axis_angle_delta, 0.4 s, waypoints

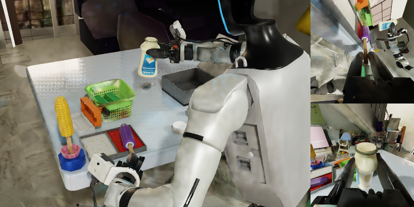R 430 -166 184, 83 56 -3, 56 -83 0, 44. L 239 111 30, 57 -80 -18, -22 -36 90, 9. Camera -261 594 571, 58 -66 -48, -75 -66 0

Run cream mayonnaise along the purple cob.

right position: 0.0 -0.1 0.0; rotation: -0.28 0.34 0.90 0.7; gripper: 0.0
left position: 0.1 0.0 0.3; rotation: 0.83 -0.56 -0.01 21.3; gripper: 0.0
